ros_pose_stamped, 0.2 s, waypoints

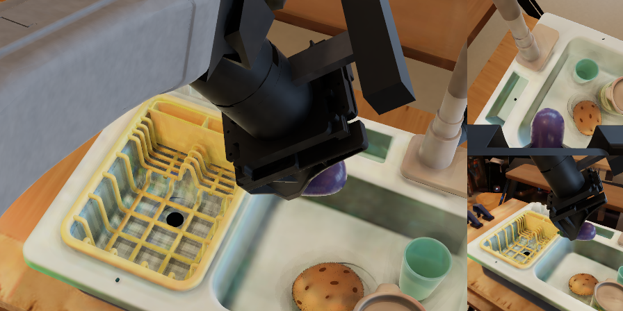R 345 -66 124, 31 -46 -83, -89 -46 -8, 29. Camera 10 -154 618, 55 22 -81, 37 -93 0
pose: {position: {x: 0.3451, y: -0.0658, z: 0.1238}, orientation: {x: 0.811, y: -0.509, z: 0.264, w: 0.115}}
gripper: {position: 0.0289}

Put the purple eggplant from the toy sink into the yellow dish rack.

pose: {position: {x: 0.3464, y: -0.0661, z: 0.1270}, orientation: {x: 0.811, y: -0.509, z: 0.268, w: 0.112}}
gripper: {position: 0.0000}
